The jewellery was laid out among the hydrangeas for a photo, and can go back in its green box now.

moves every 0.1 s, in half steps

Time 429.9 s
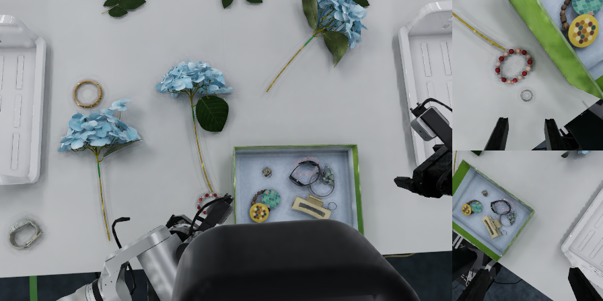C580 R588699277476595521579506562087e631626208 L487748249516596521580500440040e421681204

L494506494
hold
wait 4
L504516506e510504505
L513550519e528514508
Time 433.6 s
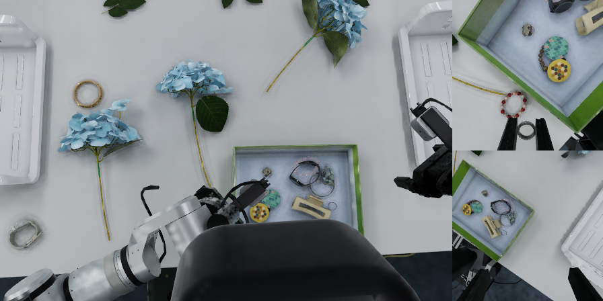C580 R588699277476595521579506562087e631626208 L501739262519596522563506422019e432683218

L580432575512538503490
L547458549510522501490
L517484521504506500490
hold
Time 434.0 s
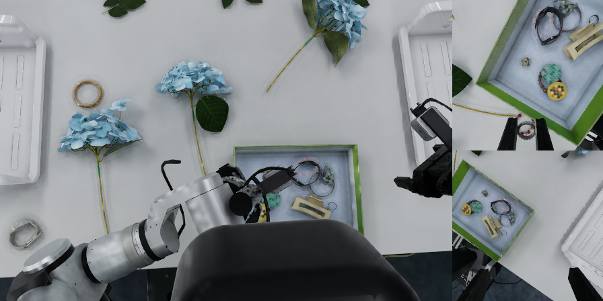C580 R588699277476595521579506562087e631626208 L511731271521595523549511413019e439682230

hold
hold
hold
L504504502502502500490e502500500
L516520509502508500490e508500504
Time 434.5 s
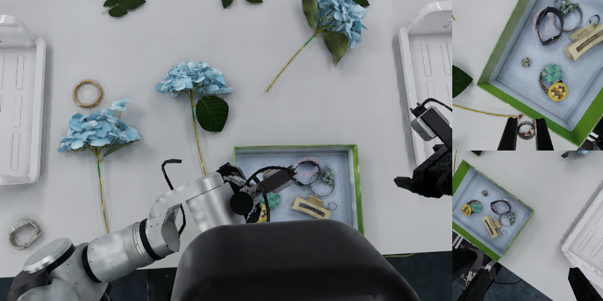C580 R588699277476595521579506562087e631626208 L511732272522595524547511413019e440682230

L529542516502518500490e515498511
L537558522504524500490e523496517
L537570524506528502490e527496520
L533574526508530504490e531494522
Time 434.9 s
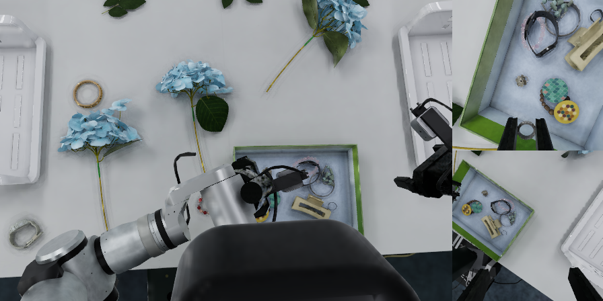C580 R588699277476595521579506562087e631626208 L519744276526594523530515406019e444681233

L527570528508528504490e531494520
L519560525508524502490e527494518
L511548521506518502490e521494513
L505530512504510502490e514496509
